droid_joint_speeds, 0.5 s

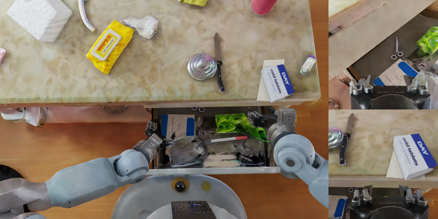R joints -70 25 11 132 93 -32 57, 386 -270 406, 57 1 -82, 1 -100 0, 61. L joints 33 -43 53 -109 -51 24 -33, 357 40 247, 53 -37 -76, -68 -73 -12, 76. Camera 171 54 1426, 21 0 -98, -2 -100 0

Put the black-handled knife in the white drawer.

[0.72, 0.39, -0.45, -0.13, 0.27, -0.21, 0.50, 0.58, -0.03, 0.46, -0.08, -0.25, -0.15, -0.06, 0.23, 0.12]
